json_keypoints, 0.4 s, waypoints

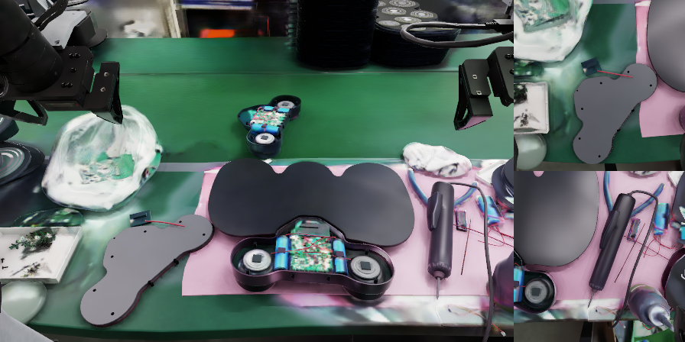R 270 -265 299, 44 0 -90, 0 -100 0, 98. L 280 263 302, 46 0 -89, 0 -100 0, 98. Camera -116 13 541, 76 4 -64, 3 -100 -3
{"right": {"points": [216.8, -264.8, 406.3, 270.4, -206.0, 298.8, 269.9, -324.2, 298.9]}, "left": {"points": [225.0, 263.9, 408.4, 279.7, 204.3, 301.9, 279.8, 322.5, 301.3]}}

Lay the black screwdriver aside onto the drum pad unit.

{"right": {"points": [225.3, -265.1, 368.3, 278.0, -227.8, 259.5, 272.8, -307.4, 259.0]}}
